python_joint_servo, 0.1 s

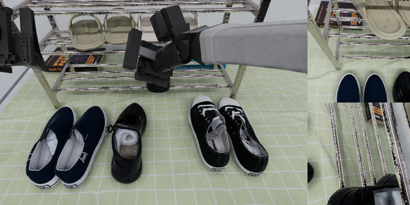R joints 35 121 100 -19 -2 -54, 487 14 141, 60 47 -64, 78 -17 60, 58. L joints 1 74 81 -50 1 -1, 334 297 266, 74 -1 -68, 1 -100 3, 73. Camera 2 28 484, 72 -1 -70, -2 -100 -1
right.servo_j([0.618, 2.115, 1.747, -0.331, -0.037, -0.937])
right.gripper.move(0.058)
left.servo_j([0.010, 1.296, 1.419, -0.866, 0.015, -0.019])
left.gripper.move(0.073)

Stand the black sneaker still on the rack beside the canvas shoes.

right.servo_j([0.612, 2.120, 1.780, -0.411, -0.086, -0.889])
